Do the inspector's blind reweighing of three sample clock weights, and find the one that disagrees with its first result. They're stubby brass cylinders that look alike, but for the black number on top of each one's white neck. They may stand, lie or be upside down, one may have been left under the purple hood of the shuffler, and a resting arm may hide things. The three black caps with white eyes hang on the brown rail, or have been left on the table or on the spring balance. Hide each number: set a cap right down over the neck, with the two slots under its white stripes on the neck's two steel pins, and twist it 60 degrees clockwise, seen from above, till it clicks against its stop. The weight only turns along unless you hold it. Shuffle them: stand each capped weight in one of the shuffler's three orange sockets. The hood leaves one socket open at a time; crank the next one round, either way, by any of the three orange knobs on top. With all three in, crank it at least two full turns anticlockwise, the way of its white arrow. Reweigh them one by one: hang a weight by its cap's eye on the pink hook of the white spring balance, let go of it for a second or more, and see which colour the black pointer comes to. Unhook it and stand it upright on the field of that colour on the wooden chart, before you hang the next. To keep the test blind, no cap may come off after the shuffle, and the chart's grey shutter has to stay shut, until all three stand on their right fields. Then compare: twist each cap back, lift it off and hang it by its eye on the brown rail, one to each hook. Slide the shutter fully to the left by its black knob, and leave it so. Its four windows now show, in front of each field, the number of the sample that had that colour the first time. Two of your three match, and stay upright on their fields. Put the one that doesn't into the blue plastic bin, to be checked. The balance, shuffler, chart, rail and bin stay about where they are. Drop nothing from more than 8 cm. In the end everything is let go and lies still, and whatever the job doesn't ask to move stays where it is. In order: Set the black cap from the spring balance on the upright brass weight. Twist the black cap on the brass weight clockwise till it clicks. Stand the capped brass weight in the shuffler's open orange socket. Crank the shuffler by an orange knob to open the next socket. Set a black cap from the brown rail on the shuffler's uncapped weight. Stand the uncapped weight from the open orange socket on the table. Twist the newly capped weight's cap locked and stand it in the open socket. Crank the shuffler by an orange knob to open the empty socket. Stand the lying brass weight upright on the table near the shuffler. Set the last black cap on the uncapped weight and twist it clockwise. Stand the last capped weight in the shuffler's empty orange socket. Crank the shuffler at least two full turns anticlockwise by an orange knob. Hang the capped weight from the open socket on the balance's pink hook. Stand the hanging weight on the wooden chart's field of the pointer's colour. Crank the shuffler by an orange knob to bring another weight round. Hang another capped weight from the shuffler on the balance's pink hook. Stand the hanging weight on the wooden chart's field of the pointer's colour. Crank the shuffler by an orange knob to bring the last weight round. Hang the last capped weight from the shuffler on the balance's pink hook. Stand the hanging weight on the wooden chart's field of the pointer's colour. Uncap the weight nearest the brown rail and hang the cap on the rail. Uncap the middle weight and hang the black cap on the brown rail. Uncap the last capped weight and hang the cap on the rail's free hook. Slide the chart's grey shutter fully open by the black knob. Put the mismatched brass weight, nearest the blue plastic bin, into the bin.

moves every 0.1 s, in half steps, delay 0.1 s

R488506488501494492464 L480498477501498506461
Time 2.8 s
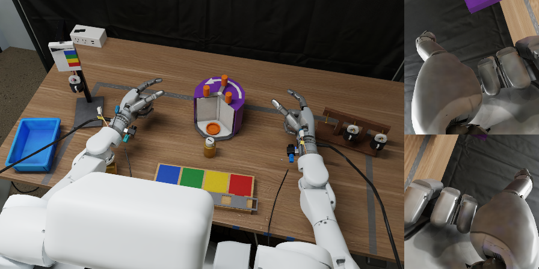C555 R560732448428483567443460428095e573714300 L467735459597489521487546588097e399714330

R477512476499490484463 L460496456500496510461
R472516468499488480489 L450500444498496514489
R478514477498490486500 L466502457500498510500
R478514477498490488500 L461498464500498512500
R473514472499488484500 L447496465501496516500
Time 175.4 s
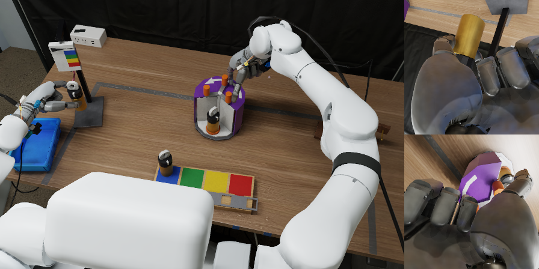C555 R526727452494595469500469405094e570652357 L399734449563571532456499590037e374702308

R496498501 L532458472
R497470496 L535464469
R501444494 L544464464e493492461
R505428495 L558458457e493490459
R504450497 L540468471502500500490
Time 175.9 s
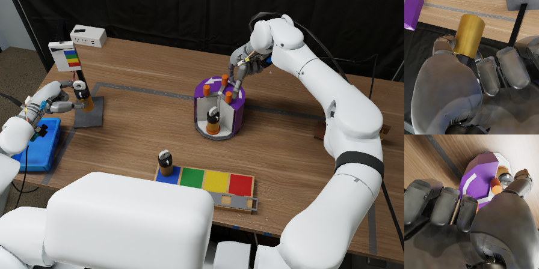C555 R526721451494595469500469405094e572650356 L409725440563571532456499590037e373701298

R500480500 L544476472
L553480466
L568478460
L548482471
L550490475500500500490
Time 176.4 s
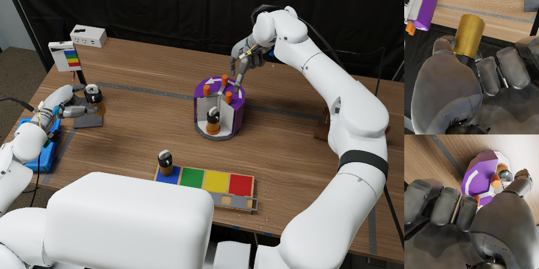C555 R527716451494595470500470405094e573648356 L421720432563570533455499589037e374701291

L558498472
L577498462
L554498472
L552498475
L558500474502498500490
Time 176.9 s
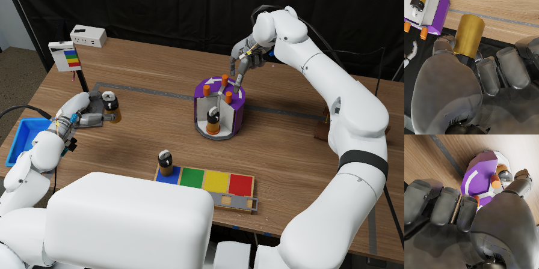C555 R527716451494595469500469405094e573648356 L433721426562571533454499589037e376702288

L575502465
L558500474
L556500474
L560500473
L575500467
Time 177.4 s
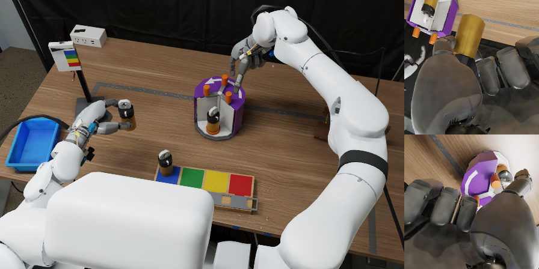C555 R527716451494595469500469405094e573648356 L446723420561571534453499588037e378705287

L557498476500500498490
L557496476
L564496473
L577498466
L556498474
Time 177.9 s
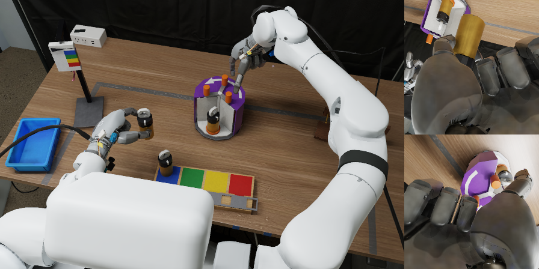C555 R527716451494595469500469405094e573648356 L460725413561572534452499588037e382708289

L557496476
L562496473
L577498466502500498490
L558498474
L560498473
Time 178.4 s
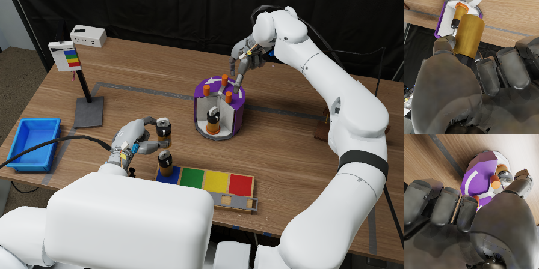C555 R527716451494595469500469405094e573648356 L474727406560572534451499587037e388713292

L562496473
L575500467
L557500476
L557502476
L561500475502498500490
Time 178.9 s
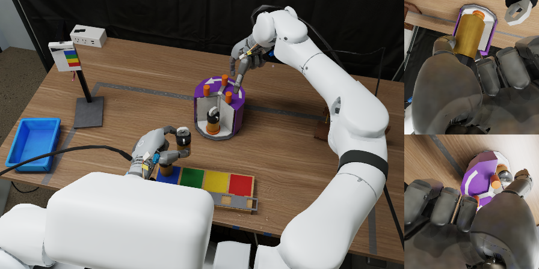C555 R527716451494595469500469405094e573648356 L487728400561572535451499587037e396718295

L575504465
L556502474e553516481
L553504477e556514470
L558512474
L573518465498500498490
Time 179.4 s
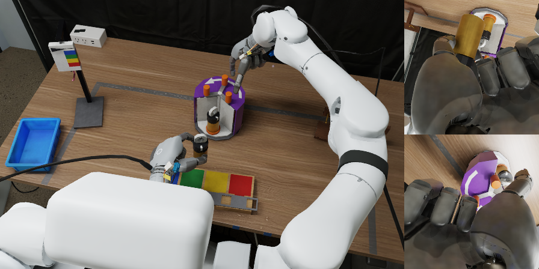C555 R527716451494595469500469405094e573648356 L500729394560571536450498587037e409722292

L551508477e556504470
L550512483e554500462
Re500494500 L531514491e528500485
L538524487
R502496502e500496500 L526508496e520502501
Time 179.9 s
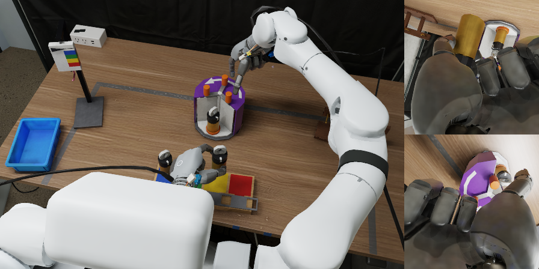C555 R526717450494595469501469405094e573648356 L512734389560572535450499587037e420723287

R500496502e500498500 L517500495e506502511
L528506495
L530506495
Re500498500 L523504492e513502506
L526518498
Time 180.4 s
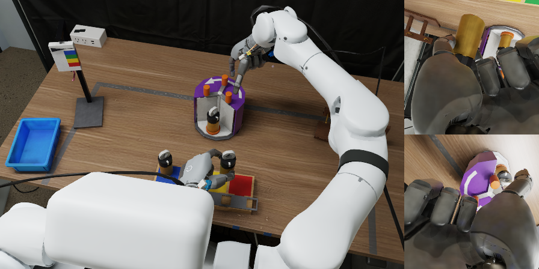C555 R526716451494595469501469405094e573647356 L518737387560572535450500587037e424723288

Re500500500 L521514502e516502509
L532528496498500500490
Re500500500 L521514502e518502509
L530524499
Re500500500 L517510503e512502508
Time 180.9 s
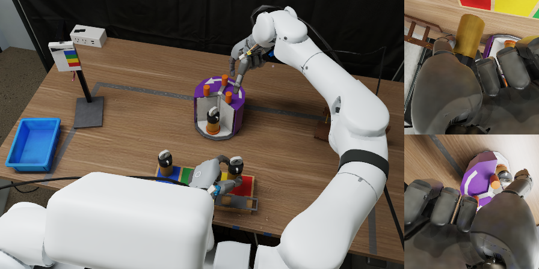C555 R527716451494595469500469405094e573647356 L524744386560572534450500587037e428723289

L516510501
Re500500500 L509498505e506502509
L514512502
Re500500500 L511508504e505500507
L513516502
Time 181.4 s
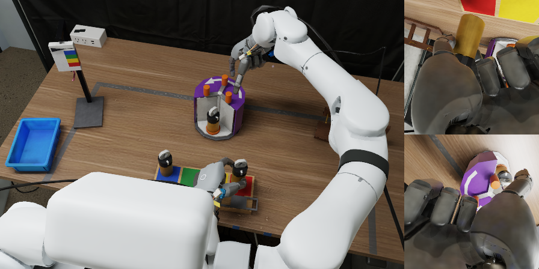C555 R527716451494595469500469405094e573647356 L527748386560572534450500587037e430724290

L511516504
Re500500500 L511510502e507500503
L507508503
L509508503
L511508502
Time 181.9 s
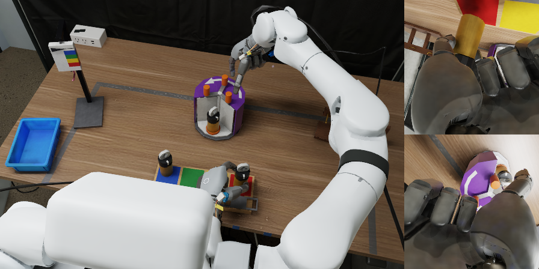C555 R527716451494595469500469405094e573647356 L529752386560572534450500587037e431723290

Re500498500 L507502503e505500505
L505502503502498498490
L507504505
L509508503
L508508501
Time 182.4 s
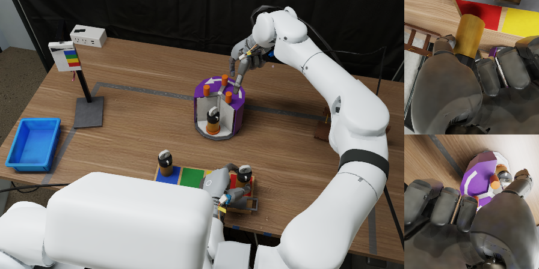C555 R526716450494595469500469405094e573647356 L531755386560572535449500586037e432723291

L504502501
L502496502
L502494502
L502494502
L502494502
L502494502
L500496502
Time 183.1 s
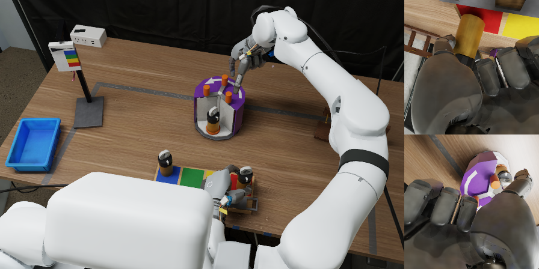C555 R527716451494595469500469405094e573647356 L531756386560572535449500586037e433723290

hold
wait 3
L501504504502500500490
L503510506504500497490
L501516506504500497490
L499514504
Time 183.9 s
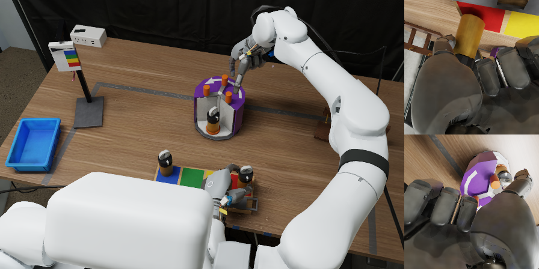C555 R526716451494595469500469405094e573647356 L532757387561570537449499586037e433723290

L498514502
L500516500
L500512500
L500506500
L500504500
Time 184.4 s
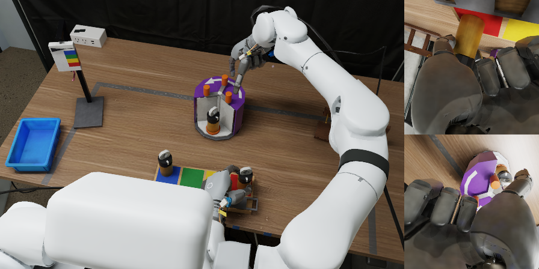C555 R526716451494595469500469405094e573647356 L532759387562569538449498586037e433723290

L500504498
L500504498
L500504498
hold
hold
L500502500500500502518
L500502500500500500518
L500502500500500500515
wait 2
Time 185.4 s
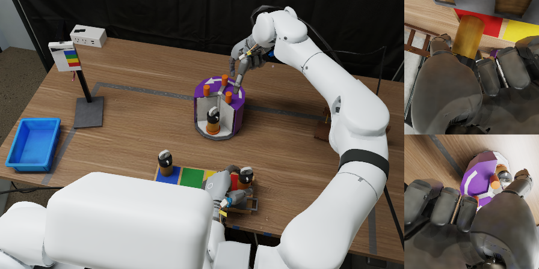C555 R526716451494595469500469405094e573647356 L532759387561570537449498586049e433723290

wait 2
L484482491
L466464482
L461456474
L463454472
L460436505496492501500
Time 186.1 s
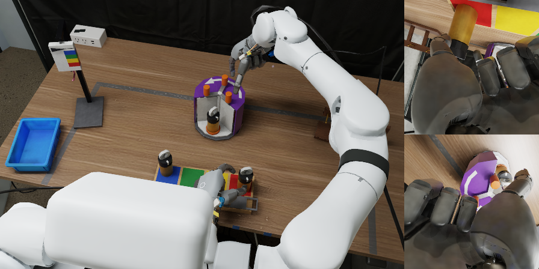C555 R526716451494595469500469405094e573647356 L526752385561570538449498586049e428723288

L456420538494484503500
L457410566498478500500
L456418575498476500500e552502540
L464450573496480501500e552498530
L470478570496484499500
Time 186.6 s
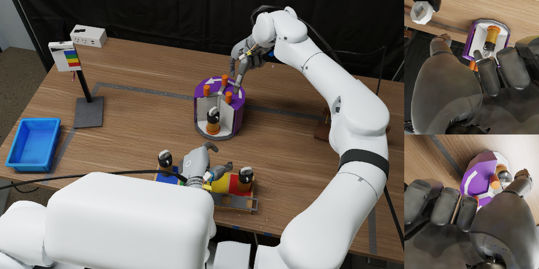C555 R526716451494595469500469405094e573647356 L514736396552573544436499577049e433724293

L467498569496484503500
L477496545498488502500
L485510543498490500500e530494497
L485530551498490500500e532492496
L476544559496488503500
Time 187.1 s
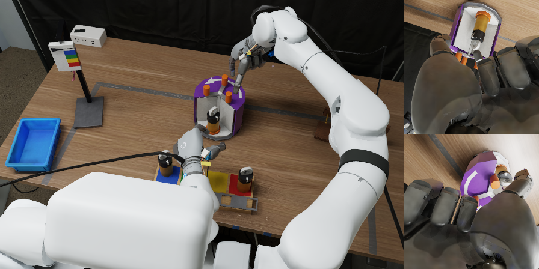C555 R526716451494595469500469405094e573647356 L508735410546574548428500569049e441723299

L479528540496492503500
L485524541498492500500
L488536549498492500500
L483544552498490502500
L485530539498492502500
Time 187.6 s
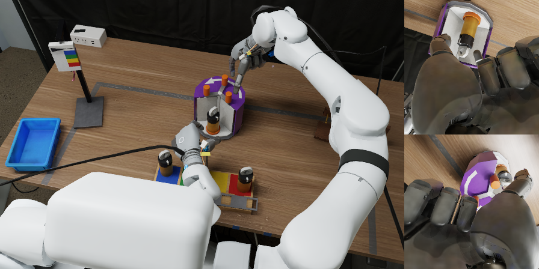C555 R526716451494595469500469405094e573647356 L504745422541576550423500564049e446722302

L489526532
L491522532500496500500
L489520528500494500500
L494516523498496500500
L495514519
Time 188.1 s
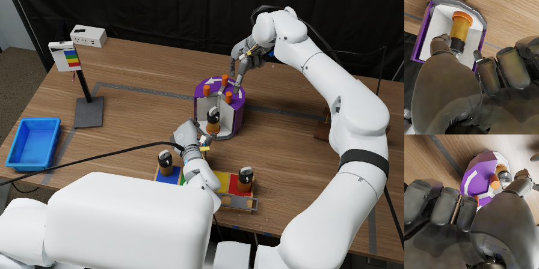C555 R526716451494595469500469405094e573647356 L502751429538577551420500560049e450720306

L497510517500496500500
L496508513
L498508513
L496508513
L496508513500498500500
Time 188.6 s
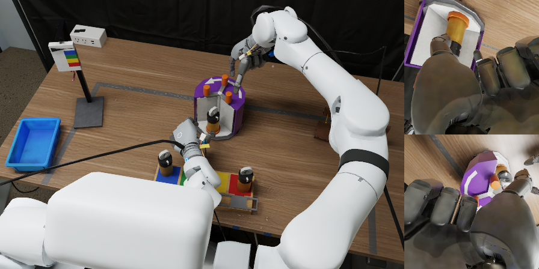C555 R526716451494595469500469405094e573647356 L501754433537577551419500559049e451720308

L499504508
L501500504e496500515
Le494502513
L499496504
L502494502
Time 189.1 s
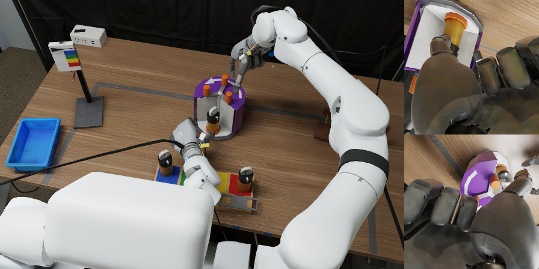C555 R526716451494595469500469405094e573647356 L500755434537578551418500558049e451720310

hold
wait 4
L514510520
L525518536
L525518540
L518514533
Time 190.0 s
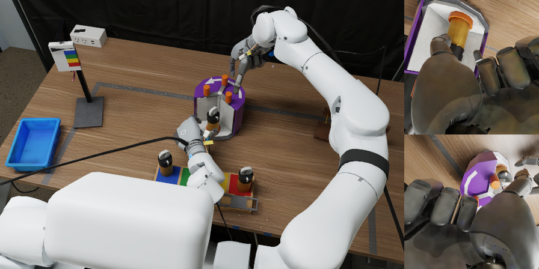C555 R526716451494595469500469405094e573647356 L504757438537577552419500558049e453718314

L509508519e500494533
L509508515e496496533
L507504519
L509506519
L509506515
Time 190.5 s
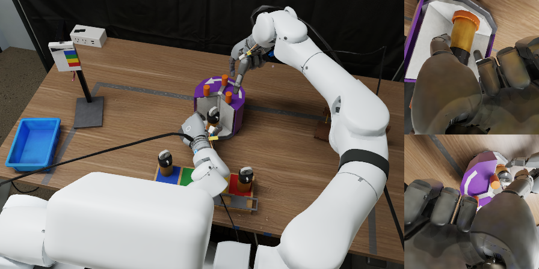C555 R526716451494595469500469405094e573647356 L507759443537577552419500558049e455716321

L508508513
L508506513e499494527
L506506511e495494529
L502500514
L501502506
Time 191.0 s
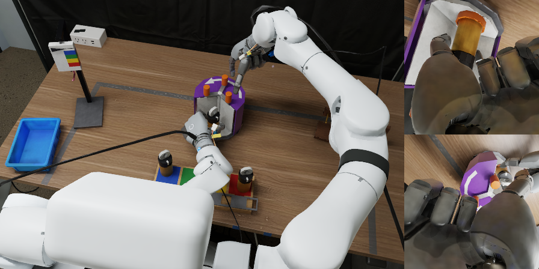C555 R526716451494595469500469405094e573647356 L509760446537577552418500558049e456715325

L500502502
hold
hold
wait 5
L500500500500500500460
L500500500500500500460
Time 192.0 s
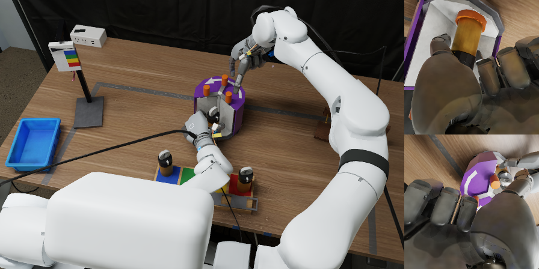C555 R526716451494595469500469405094e573647356 L509761446537577552419500558044e456714326

L500500500500500500465
L500500500500500500465
L500500500500500500465
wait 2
L500482500
L500464500
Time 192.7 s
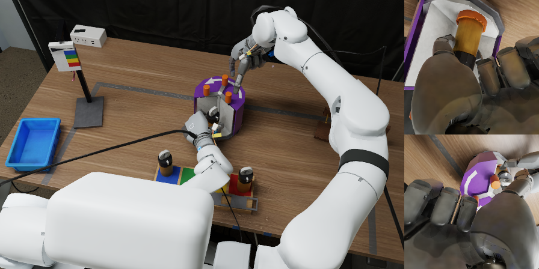C555 R526716451494595469500469405094e573647356 L509761446537578551419500558038e455715326

L484458478
L468464457
L459476440
L477486459
L463464474500506500490
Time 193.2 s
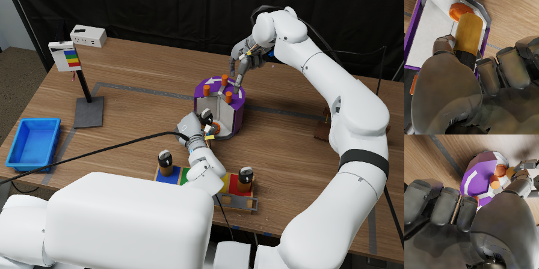C555 R526716451494595469500469405094e573647356 L503754439536578551418500558038e448719320

L437440474500510500490
L420434483504510501490
L435448489504512499490
L437456491504510499490
L432462494504510499490
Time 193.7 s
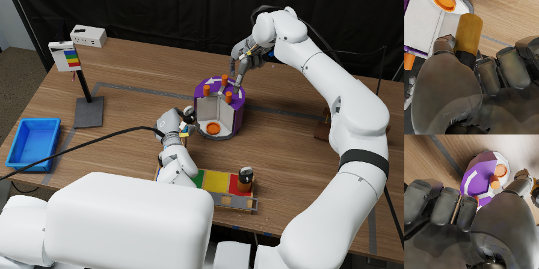C555 R526716451494595469500469405094e573647356 L488743434541578547424501565038e428723319

L429468498502510500490
L425470503502510502490e424494481
L426470505504510501490e428492472
L423482503502510500490
L420484506500510500490
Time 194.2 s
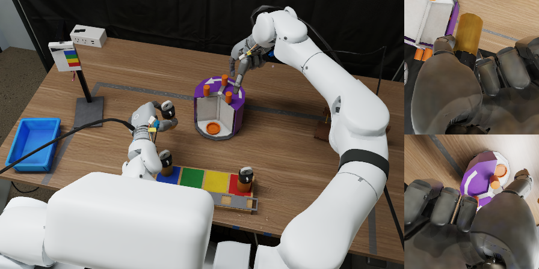C555 R526716451494595469500469405094e573647356 L472738433546578543431500572038e408721316

L419478510502510502490
L417476510504510501490
L416478508502510502490e442476459
L414480509502508502490e448474460
L415480511502508502490
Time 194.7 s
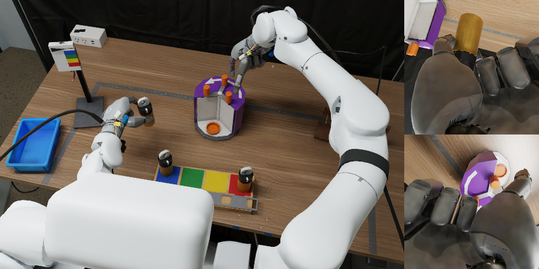C555 R526716451494595469500469405094e573647356 L454734434551578537439501580038e391715309

L414480509503508504490
L412480509503508504490
L414484509502510502490
L415484511502510502490
L413484511501508504490
